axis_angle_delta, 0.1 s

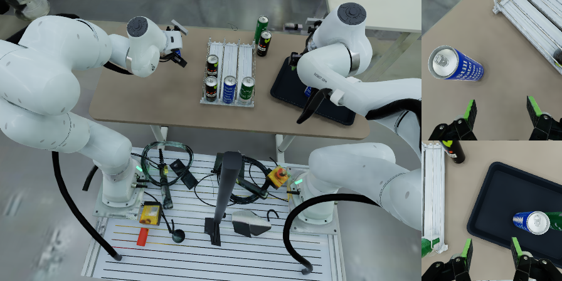R 380 -292 198, 35 0 -94, 0 -100 0, 61. L 476 229 99, 47 -17 -86, -55 -82 -14, 84. Camera -305 16 907, 43 3 -90, 8 -100 1

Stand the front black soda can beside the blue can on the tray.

right position: -0.7 3.4 -0.2; rotation: 0.04 0.92 -0.39 0.4; gripper: 6.2
left gripper: 8.4
